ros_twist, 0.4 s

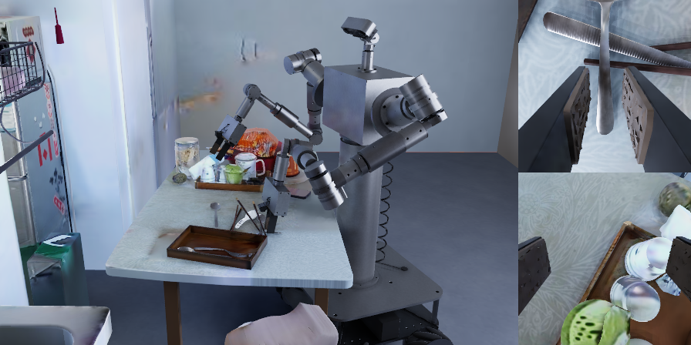R 372 -440 154, 56 0 -83, 1 -100 0, 78. L 323 41 27, 17 -1 -99, -7 -100 0, 20. Camera 936 1614 847, -32 -88 -34, -94 34 0

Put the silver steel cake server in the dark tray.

right_twist: {linear: {x: 0.000, y: 0.000, z: 0.000}, angular: {x: 0.00, y: 0.00, z: 0.00}}
right_gripper: {position: 0.078}
left_twist: {linear: {x: -0.014, y: -0.001, z: -0.008}, angular: {x: -0.01, y: -0.05, z: -0.03}}
left_gripper: {position: 0.020}
